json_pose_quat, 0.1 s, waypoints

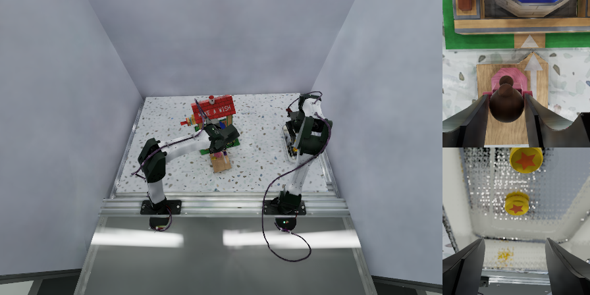R 344 -419 67, -10 -2 -100, 19 -98 0, 52. L 278 25 119, 60 17 -78, 29 -96 1, 29. Camera -208 -47 932, 51 5 -86, 1 -100 -5
{"right": {"position": [0.344, -0.419, 0.067], "rotation": [0.003, 0.994, 0.093, -0.049], "gripper": 0.052}, "left": {"position": [0.278, 0.025, 0.119], "rotation": [0.045, -0.934, -0.137, -0.327], "gripper": 0.029}}

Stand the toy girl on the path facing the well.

{"right": {"position": [0.345, -0.419, 0.066], "rotation": [0.004, 0.995, 0.091, -0.051]}, "left": {"position": [0.279, 0.024, 0.104], "rotation": [0.042, -0.935, -0.139, -0.325], "gripper": 0.000}}
